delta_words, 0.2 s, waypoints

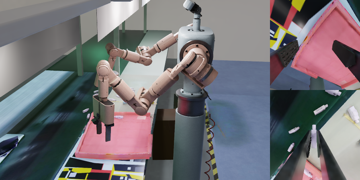R -228 775 2004, -29 95 14, 81 17 56, 12. L -154 740 1386, -3 100 -1, -55 -1 84, 82. Camera 860, 0 34 94, 100 0 0

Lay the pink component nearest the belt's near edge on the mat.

R right 58 down 1 near 5 tipaway 1 tipright 2 close 6 L left 1 up 1 near 2 tipaway 0
